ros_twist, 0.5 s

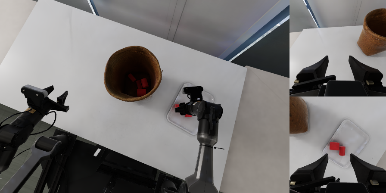R 405 -240 153, 17 4 -98, 46 -88 4, 64. L 243 313 245, 79 9 -60, 4 -99 -10, 62. Camera 243 -74 843, 18 7 -98, 37 -93 0

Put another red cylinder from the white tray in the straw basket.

right_twist: {linear: {x: -0.010, y: -0.045, z: -0.065}, angular: {x: -0.01, y: 0.13, z: -0.07}}
right_gripper: {position: 0.065}
left_twist: {linear: {x: 0.000, y: 0.000, z: 0.000}, angular: {x: 0.00, y: 0.00, z: 0.00}}
left_gripper: {position: 0.062}
